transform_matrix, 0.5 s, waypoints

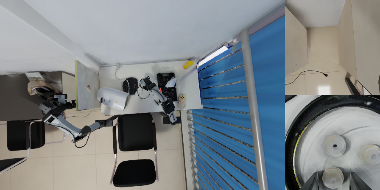R 423 -106 14, 17 27 -95, 84 -54 0, 32. L 274 566 319, 48 -1 -88, 0 -100 1, 98. Camera 249 -73 1207, 5 1 -100, -4 -100 -1
right matrix: 0.515 0.840 0.173 0.423 0.794 -0.543 0.271 -0.106 0.322 -0.002 -0.947 0.014; gripper: 0.032
left matrix: 0.876 -0.002 0.483 0.274 0.002 -1.000 -0.009 0.566 0.483 0.009 -0.876 0.319; gripper: 0.098

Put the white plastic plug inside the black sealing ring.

right matrix: 0.512 0.844 0.163 0.422 0.798 -0.537 0.273 -0.104 0.318 -0.010 -0.948 0.065; gripper: 0.033
left matrix: 0.876 -0.003 0.483 0.274 0.002 -1.000 -0.009 0.566 0.483 0.009 -0.876 0.319
